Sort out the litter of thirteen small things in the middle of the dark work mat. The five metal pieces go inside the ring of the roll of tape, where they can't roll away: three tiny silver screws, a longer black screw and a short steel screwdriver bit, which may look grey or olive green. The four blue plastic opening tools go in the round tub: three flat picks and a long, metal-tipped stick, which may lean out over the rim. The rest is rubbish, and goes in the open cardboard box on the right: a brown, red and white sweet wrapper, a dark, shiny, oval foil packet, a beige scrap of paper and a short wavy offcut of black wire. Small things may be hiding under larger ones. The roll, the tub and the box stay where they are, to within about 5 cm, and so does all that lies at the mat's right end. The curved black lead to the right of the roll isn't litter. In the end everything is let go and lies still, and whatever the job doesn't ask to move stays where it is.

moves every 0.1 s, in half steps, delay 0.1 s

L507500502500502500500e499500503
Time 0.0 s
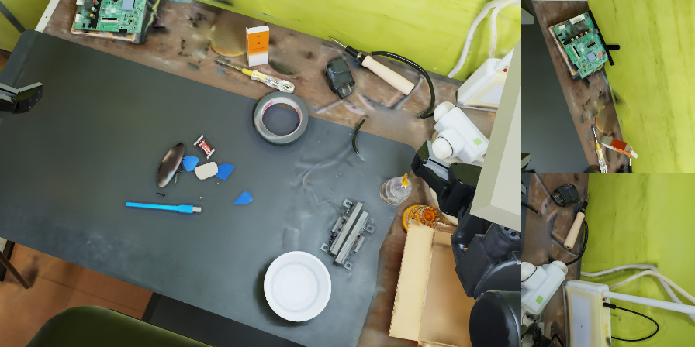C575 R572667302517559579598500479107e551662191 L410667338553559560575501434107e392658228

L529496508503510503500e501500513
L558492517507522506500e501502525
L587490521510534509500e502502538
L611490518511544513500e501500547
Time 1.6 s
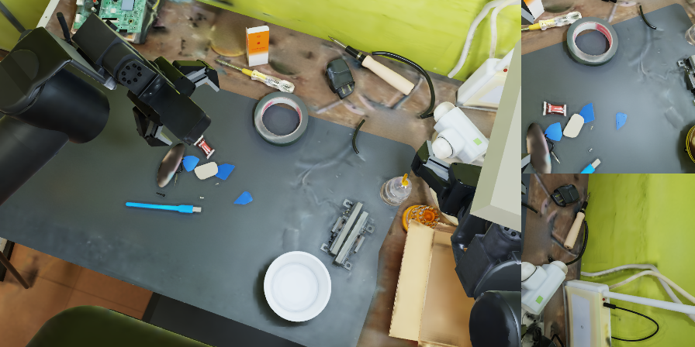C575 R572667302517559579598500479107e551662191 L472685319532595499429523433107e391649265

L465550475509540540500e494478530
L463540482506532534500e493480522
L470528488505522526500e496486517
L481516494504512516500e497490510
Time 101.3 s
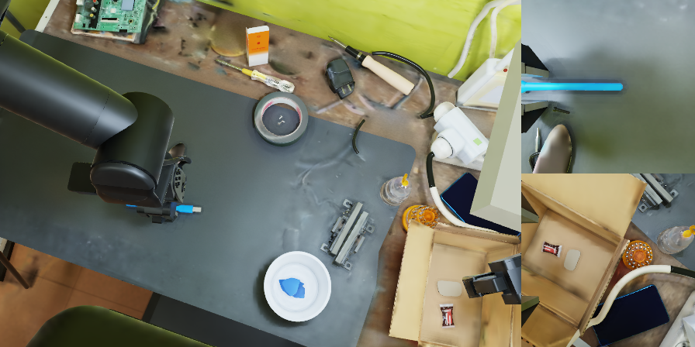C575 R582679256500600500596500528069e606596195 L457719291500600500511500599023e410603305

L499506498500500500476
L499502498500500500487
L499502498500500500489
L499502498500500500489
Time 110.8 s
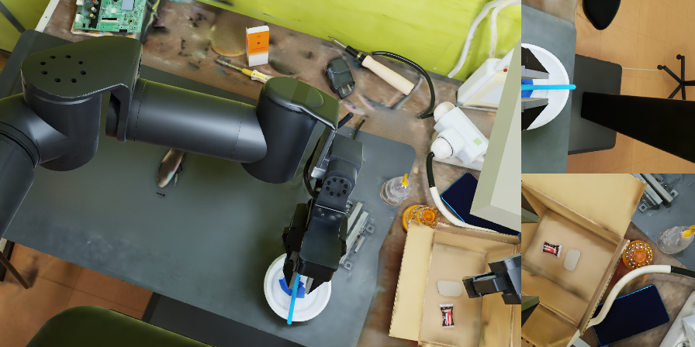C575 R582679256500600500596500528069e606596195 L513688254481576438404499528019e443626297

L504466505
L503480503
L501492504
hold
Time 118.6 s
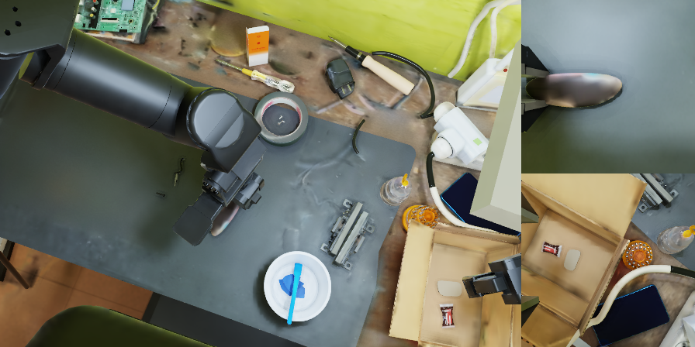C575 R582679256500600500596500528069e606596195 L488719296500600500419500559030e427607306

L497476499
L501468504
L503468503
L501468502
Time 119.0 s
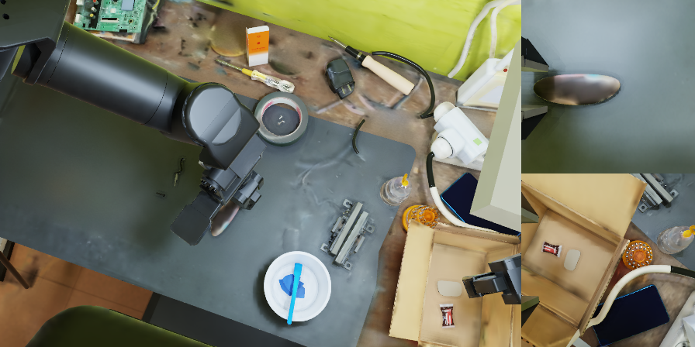C575 R582679256500600500596500528069e606596195 L488715295500600500419500559034e426605307

L501480502
L501492502
hold
hold
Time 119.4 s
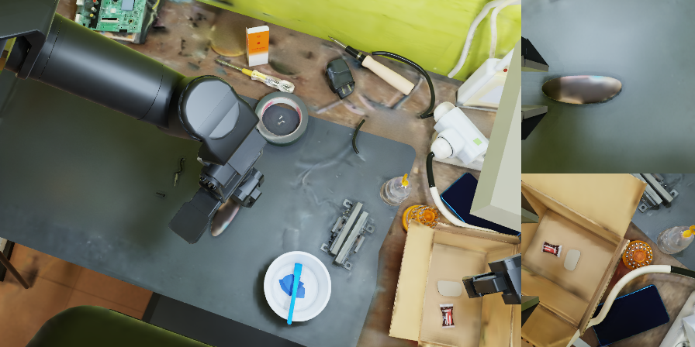C575 R582679256500600500596500528069e606596195 L488712295500600500419500559034e424603307

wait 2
L482502509500492500500e483496500
L437506526500470500500e442486499
L385510541501446502500e398474491
L357510539501434502500e378470482
L368506524500438500500e385474473
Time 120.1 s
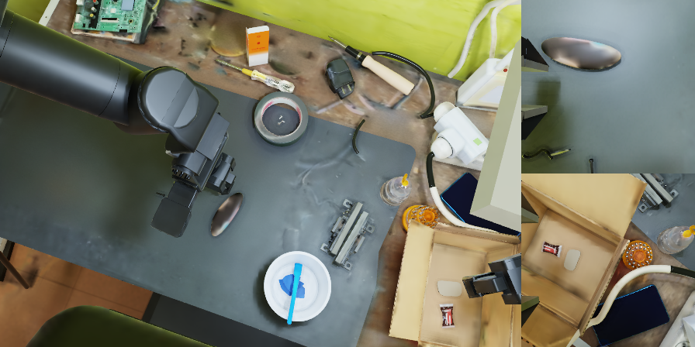C575 R582679256500600500596500528069e606596195 L473713301500600500406500535034e412600306

L408504507500456500500e422484476
L461500500500482500500e468494489
L493500498
hold
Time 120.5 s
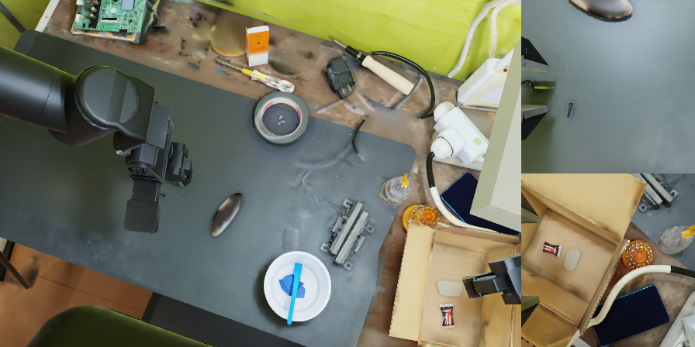C575 R582679256500600500596500528069e606596195 L458713303500600500401500510034e398597302

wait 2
L500510500500494500500
L502518499500488500500
L501526497498492501500
L501528497
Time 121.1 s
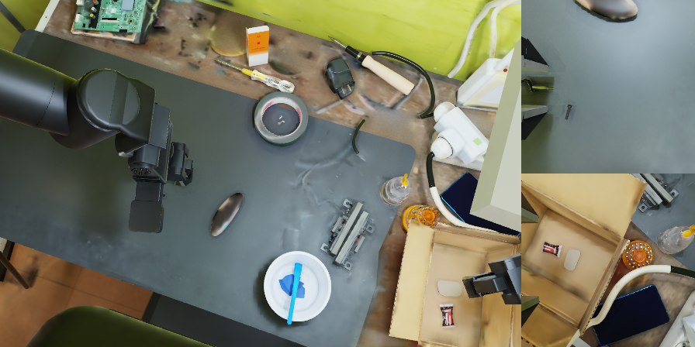C575 R582679256500600500596500528069e606596195 L458716304500600500400500506034e398599302

L499520498
L499514498
L500512500
L500510500500500500466
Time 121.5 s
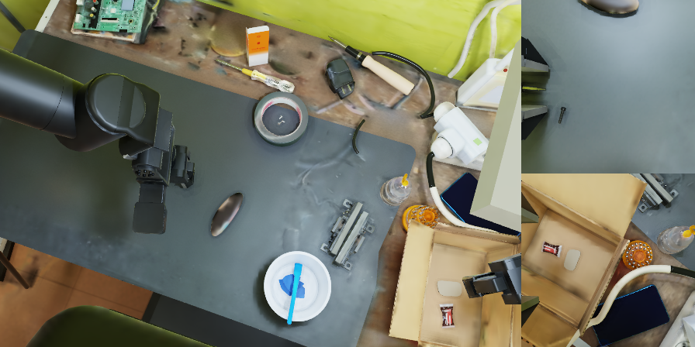C575 R582679256500600500596500528069e606596195 L458719303500600500400500505034e400601303

L499506498500500500466
L499502498500500500477
hold
hold
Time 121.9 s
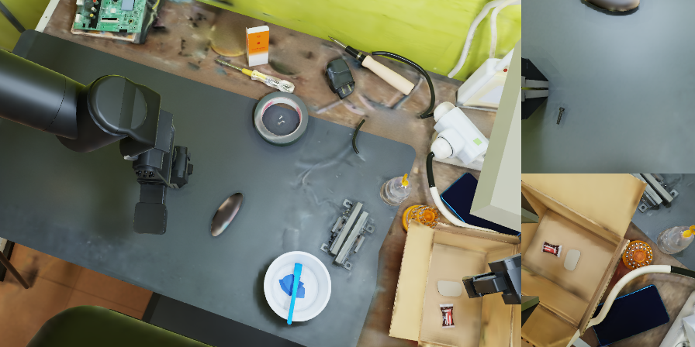C575 R582679256500600500596500528069e606596195 L458720304500600500400500505003e400601303

hold
L500490500
L500476500
L501468502
L501468502
L501468502
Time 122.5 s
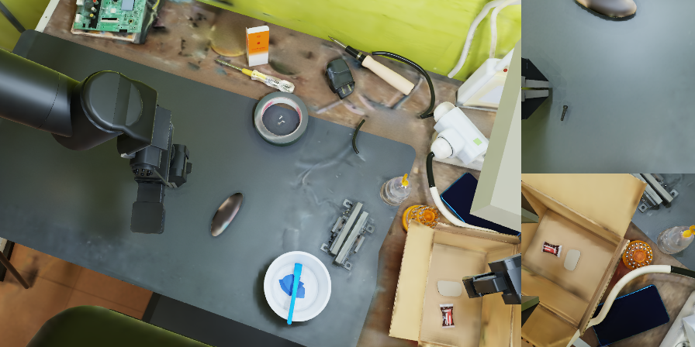C575 R582679256500600500596500528069e606596195 L458716303500600500400500505003e399599303

L501468502
L503468503
L503480503
L501490504
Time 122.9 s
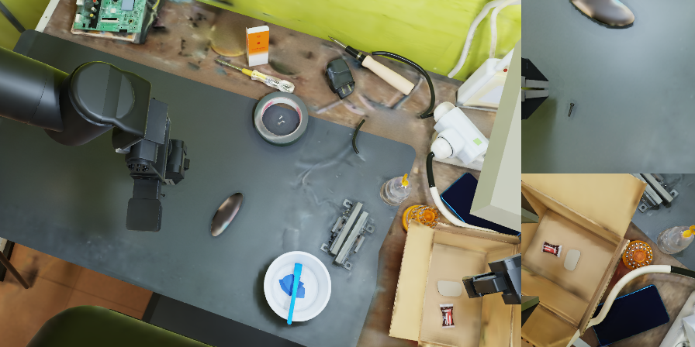C575 R582679256500600500596500528069e606596195 L458710303500600500400500505003e396596302

L500498500
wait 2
L503500507e503500501
L510502526505498502498e515504505
L524506551508496505498e530510512
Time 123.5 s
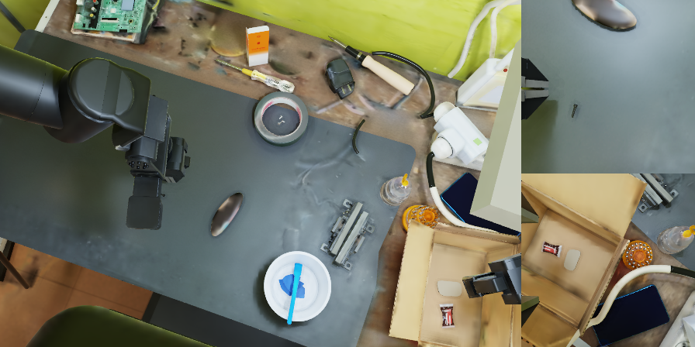C575 R582679256500600500596500528069e606596195 L459710305500600500400500505003e397596302

L541508570508494505498e546518515
L557506583510492505498e558524517
L574504588512490504498e568530515
L589502584509488501498e577536511
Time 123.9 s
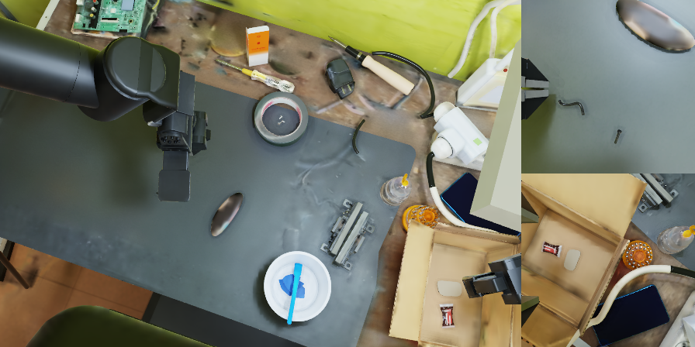C575 R582679256500600500596500528069e606596195 L467711319495600507400495500003e407600305

L599500574506486498498e582540507
L603498562503482497498e584544500
L604498544498480494498e581546495
L601500528493480494498e579546489
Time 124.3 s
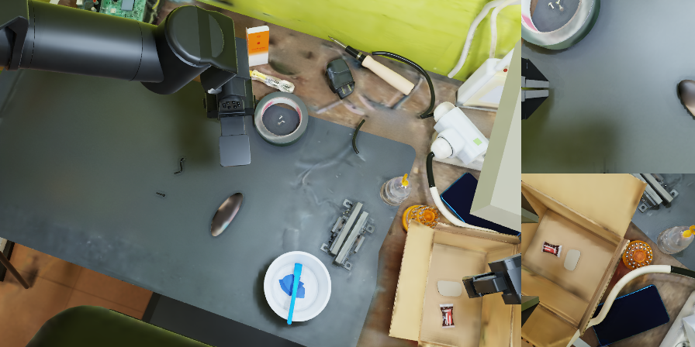C575 R582679256500600500596500528069e606596195 L487710333495599510401496489003e422607306

L591502515491480493498e573542485
L578504503491480493498e562536483
L561504496489482493498e549530483
L545504494490486495498e537524486
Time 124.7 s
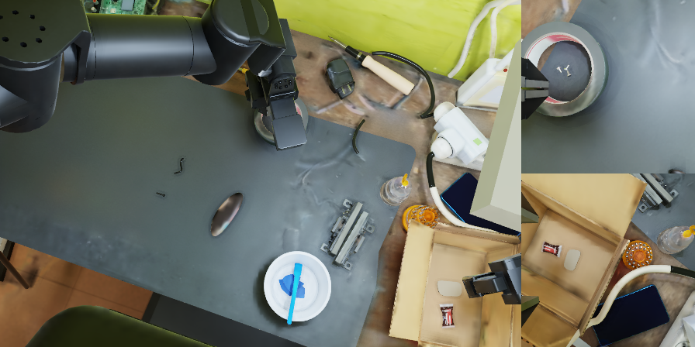C575 R582679256500600500596500528069e606596195 L504710336498600504403499475003e436615303

L524504495495492498498e522514490
L509504496e507506495
hold
hold
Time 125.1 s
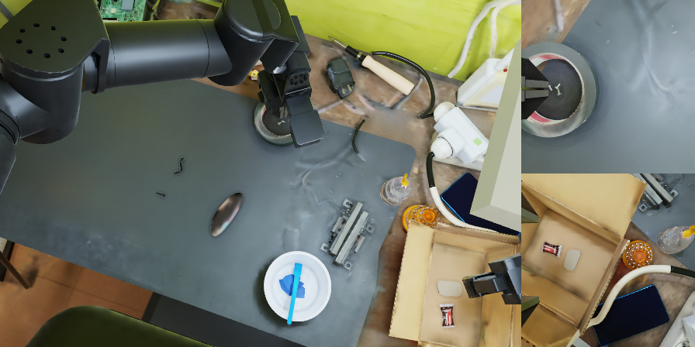C575 R582679256500600500596500528069e606596195 L508711335500600500404500471003e441618302

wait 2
L502512499
L500522500
L499524498
L497522499
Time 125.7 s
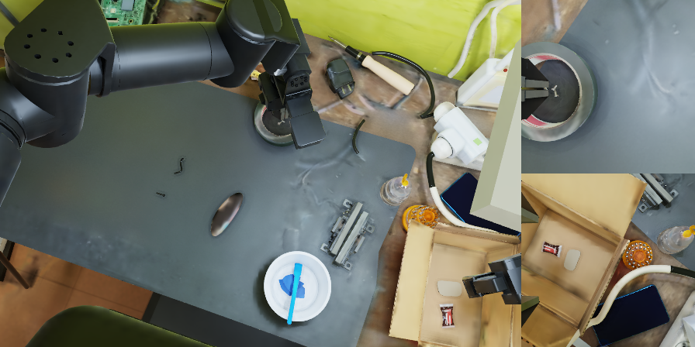C575 R582679256500600500596500528069e606596195 L509713335500600500404500471003e442619301

L498522501
L498522501
L497516499
L497506499500500500514
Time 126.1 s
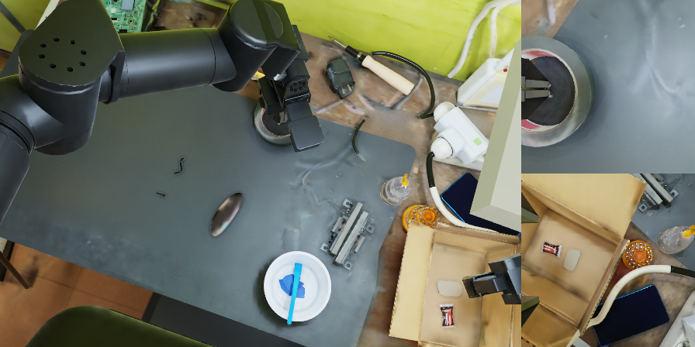C575 R582679256500600500596500528069e606596195 L509717335500600500404500470003e444621300

L498500501500500500512
L498488501500500500511
L498476501
L501468504
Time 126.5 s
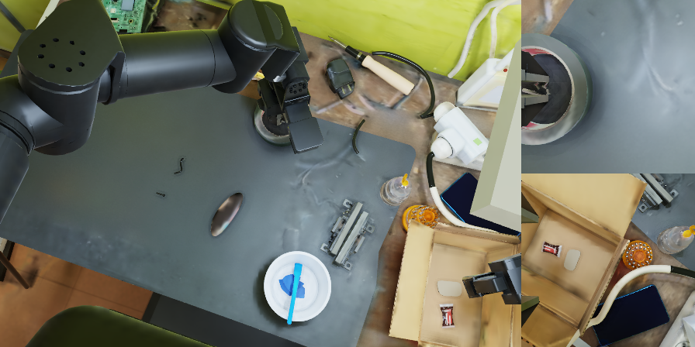C575 R582679256500600500596500528069e606596195 L508716335500600500404500471014e443620300

L502466506
L501468504
L500480504
L499492503e494504500
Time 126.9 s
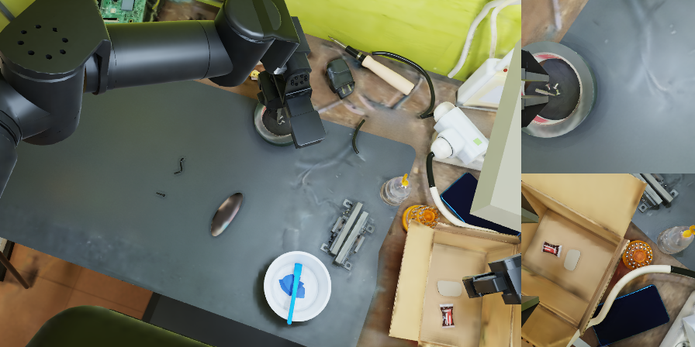C575 R582679256500600500596500528069e606596195 L509711335500600500404500471015e441618301

Le495508498
hold
hold
hold
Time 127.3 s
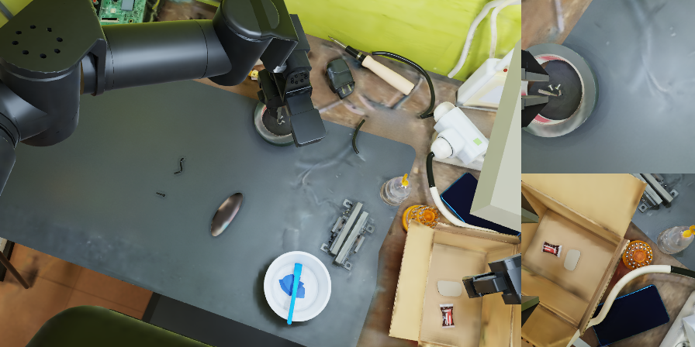C575 R582679256500600500596500528069e606596195 L509710335500600500404500470015e440618302

hold
L502498499499500498500e498498501
L507496497499494492500e489494504
L512494493498486484500e478488509
L511492489497480480500e466482513
